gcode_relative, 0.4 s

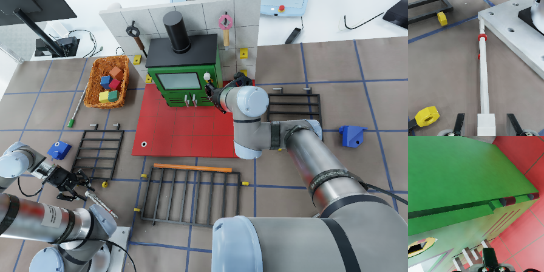R 606 -71 190, 49 50 -71, -50 -50 -70, 0. L 240 448 38, -37 -61 -70, -85 52 0, 45. Camera 160 -198 895, 37 18 -91, 7 -98 -16

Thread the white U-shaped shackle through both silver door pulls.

T2 G91 G1 X0.1 Y-0.6 Z-0.2 A0.0 B0.0 C0.0 S0.0
